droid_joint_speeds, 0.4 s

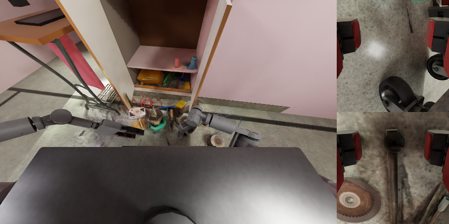R joints 135 -96 16 61 41 -83 38, 459 -163 24, 3 1 -100, -42 91 0, 106. L joints -100 -23 143 -110 -97 39 -13, 401 259 169, 5 -68 -73, -6 -73 68, 106. Torso joints 10. Base. Camera 139 1 931, 54 0 -84, 0 -100 0

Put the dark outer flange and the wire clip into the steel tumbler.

[-0.01, 0.00, -0.01, -0.03, 0.00, 0.03, -0.01, 0.00, 0.00, 0.00, 0.00, 0.00, 0.00, 0.00, 0.00, 0.00, 0.000, 0.000, 0.000, 0.000]
